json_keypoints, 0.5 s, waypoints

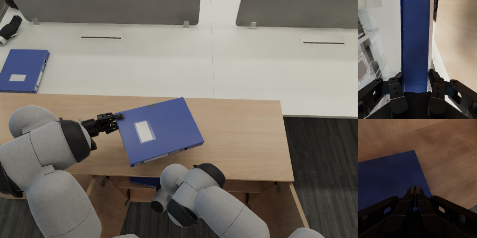R 426 56 78, 64 -28 -71, -43 -90 -3, 1. L 524 298 571, 35 -94 0, 0 0 -100, 40. Camera 51 40 1504, 46 2 -89, 3 -100 0
{"right": {"points": [348.5, 89.9, 163.1, 430.3, 65.6, 78.1, 421.1, 46.2, 77.4]}, "left": {"points": [482.3, 410.2, 571.2, 523.9, 297.7, 541.0, 524.1, 297.7, 601.0]}}

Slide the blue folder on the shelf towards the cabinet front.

{"right": {"points": [356.5, 89.3, 147.5, 434.9, 65.2, 59.3, 426.4, 46.8, 59.1]}, "left": {"points": [482.4, 410.1, 571.4, 524.1, 297.6, 561.0, 524.2, 297.6, 581.1]}}
